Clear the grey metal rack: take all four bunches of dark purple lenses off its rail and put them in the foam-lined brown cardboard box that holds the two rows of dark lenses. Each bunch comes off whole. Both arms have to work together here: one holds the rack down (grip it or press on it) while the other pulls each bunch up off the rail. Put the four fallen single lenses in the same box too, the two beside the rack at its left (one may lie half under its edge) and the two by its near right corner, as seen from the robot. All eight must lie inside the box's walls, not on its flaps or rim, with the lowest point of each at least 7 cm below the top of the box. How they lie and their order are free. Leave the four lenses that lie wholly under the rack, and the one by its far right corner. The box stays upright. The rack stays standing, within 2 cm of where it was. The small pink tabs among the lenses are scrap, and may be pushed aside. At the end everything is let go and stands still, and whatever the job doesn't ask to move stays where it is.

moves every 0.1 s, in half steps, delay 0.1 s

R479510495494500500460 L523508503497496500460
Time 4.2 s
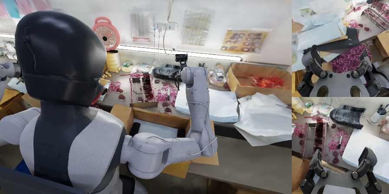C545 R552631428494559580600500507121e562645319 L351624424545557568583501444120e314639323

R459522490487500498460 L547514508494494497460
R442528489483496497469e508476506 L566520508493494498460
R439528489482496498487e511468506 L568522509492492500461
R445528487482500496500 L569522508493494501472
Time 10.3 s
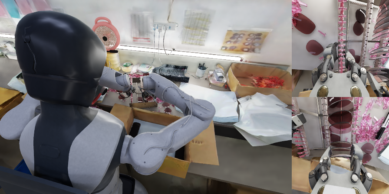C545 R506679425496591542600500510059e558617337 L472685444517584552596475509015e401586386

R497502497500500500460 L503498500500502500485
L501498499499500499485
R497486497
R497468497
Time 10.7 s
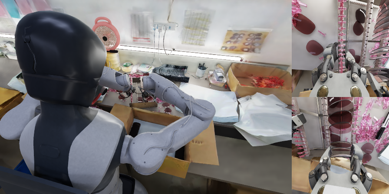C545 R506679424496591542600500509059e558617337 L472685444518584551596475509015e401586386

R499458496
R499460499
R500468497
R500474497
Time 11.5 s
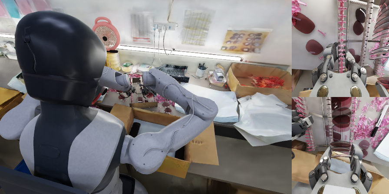C545 R506669423496591542600500510059e559613336 L472685444518584551596474509015e401586386

R501484496
R500484497
R499488499
R499492499
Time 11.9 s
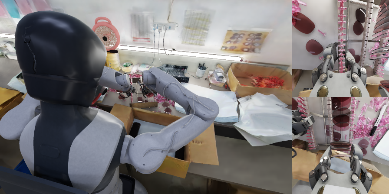C545 R506667422496591542600500510059e559612336 L472685444518584551596474509015e401586386

R500494500 Le507494496
R500496500 Le507494496
R500496500
R500496500
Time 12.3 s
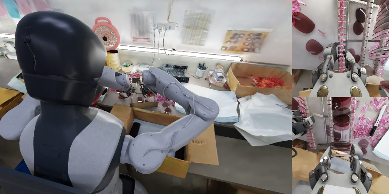C545 R506667422496591542600500510059e559612336 L472685444518584551596474509015e402585386

R500496500
R499496501
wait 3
R507502479499490499490
R512506458499480499490
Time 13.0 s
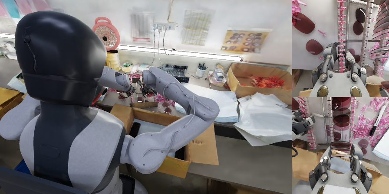C545 R506667421495591542599500511059e560612334 L472685444518584551596474509015e402585386

R522510439499474499490
R526514432496472499490
R529516430496472499490
R529514430497472497490
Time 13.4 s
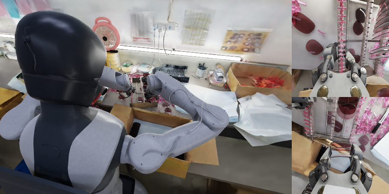C545 R509669408487591538594499534059e566614322 L472685444518584551596474509015e402585386

R528516428497472497490
R526516430499472499490
R528516428499472499490
R528514428497472497490
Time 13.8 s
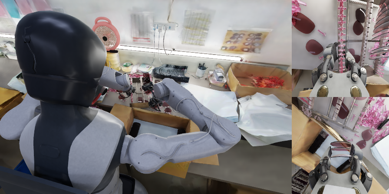C545 R514671394480592534584498554059e570616308 L472685444518584551596474509015e402585386

R526514427496472499490
R525514428496472499490
R526518430496472499490
R525518431497472497490
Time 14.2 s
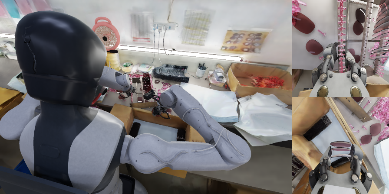C545 R518673382475593528572498569059e571618296 L472685444518584551596474509015e402585386

R525522431499474499490
R522526431497474500490
R522534434496476499490
R521538435496478499490
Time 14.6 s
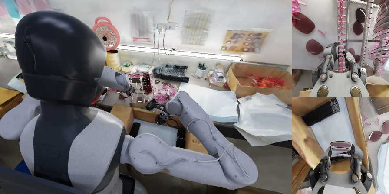C545 R523678367472594520554498584059e570621281 L472685444518584551596474509015e402585386

R516544437497478500490
R515548441497480500490
R513554445496484501490
R513558448496486501490
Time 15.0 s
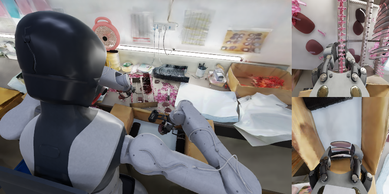C545 R526687356470594515540498592059e567622271 L472685444518584551596474509015e402585386

R511564453496488501490
R508566456496490501490
R506568460496490501490
R506570460496492501490e497488491
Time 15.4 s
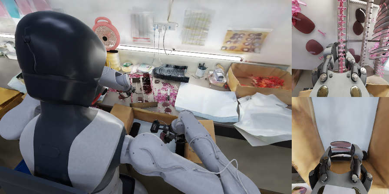C545 R529699349470594512531498595059e565622266 L472685444518584551596474509015e402585386

R505570462496492501490e500486497
R508566462494492500490
R502544473496496501490
R499536482
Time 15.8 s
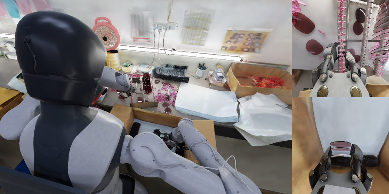C545 R530710344469595510527499596059e565621266 L472685444518584551596474509015e402585386

R500536486499498501490
R500538483
R499532487497498500490e508490517
R499518490e505488514
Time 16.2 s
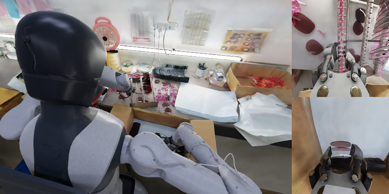C545 R531717342469595509526499597059e565621267 L472685444518584551596474509015e402585386

R499514493
R499516496
R499518496
R497518494
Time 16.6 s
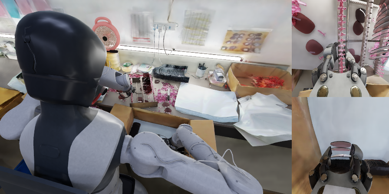C545 R531719342469595509526499597059e566620269 L472685444518584551596474509015e402585386

R497518494
R497516494
R497510494499498501520
R499504496499498501520
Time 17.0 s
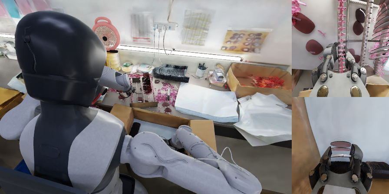C545 R531722341469595509525499597060e567620271 L472685444518584551596474509015e402585386

R499502496499500501517
R497502497
R497502497
R499502496
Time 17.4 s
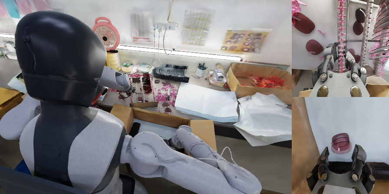C545 R531722341469595508525500597077e567620271 L472685444518584551596474509015e402585386

R499502496
R499502496
R499502496
R499502496
R499502496
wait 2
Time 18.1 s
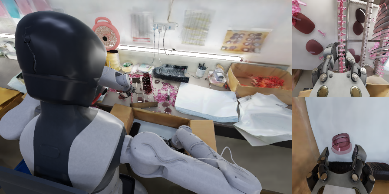C545 R531722341469595508525500597077e567620270 L472685444518584551596474509015e402585386

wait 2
R500476500
R500452500
R501432513
R501426516
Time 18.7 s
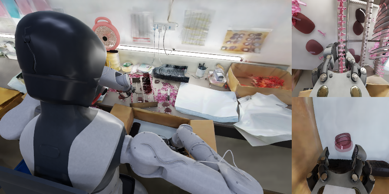C545 R530715340468594506525502597077e566620267 L472685444518584551596474509015e402585386

R498418533504508499500
R495410547504512499500e501484504
R492406555506512497500e507484516
R489410552503512497500
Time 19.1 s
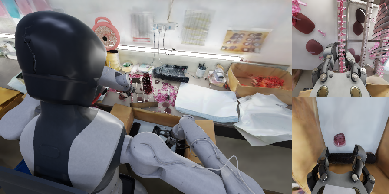C545 R529698347468594510533501594077e565618267 L472685444518584551596474509015e402585386

R487420555504514499500
R486428561506514500500
R485442562506516500500
R486450566504518499500
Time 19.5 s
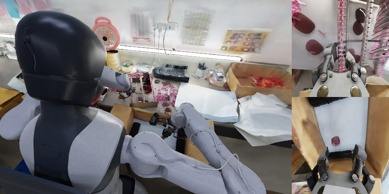C545 R526684357469594515545500590077e568618273 L472685444518584551596474509015e402585386

R484458566503518500500
R481462569504518501500
R479470570504520501500
R478472572504522499500
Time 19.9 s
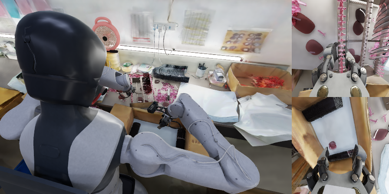C545 R523678370472594520558500581077e570620285 L472685444518584551596474509015e402585386

R478478572503522500500
R476480573504520501500
R478482572504522501500
R476484573504522501500
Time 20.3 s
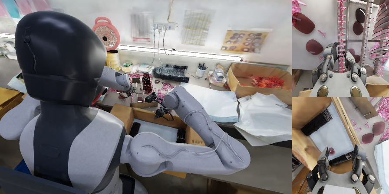C545 R520675382475593526570499571077e571622297 L472685444518584551596474509015e402585386

R476484573504522501500
R476484573501522501500
R475484572501522501500
R475484572504522501500
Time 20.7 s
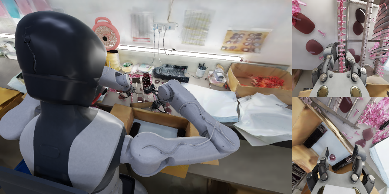C545 R516673397479593531582499557077e570623310 L472685444518584551596474509015e402585386

R475486572504524501500
R475486572501524501500
R474488570501522501500
R474486570501522501500
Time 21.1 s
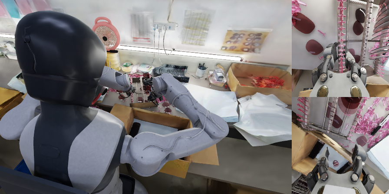C545 R512670411485592536591499541077e566623324 L472685444518584551596474509015e402585386

R475488569501522501500e468476562
R475488566501522501500e467472558
R485490542503514500500
R485490537503510500500
